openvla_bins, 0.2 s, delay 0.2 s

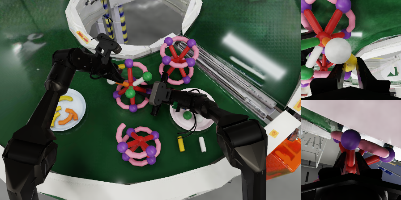R -36 -39 899, -85 -21 48, -28 96 -7, 17. L -117 -110 841, 40 -4 92, -75 -58 30, 19. Camera 838, -1 -44 -90

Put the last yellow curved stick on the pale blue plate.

128 128 128 128 128 128 0 125 125 119 128 128 128 0
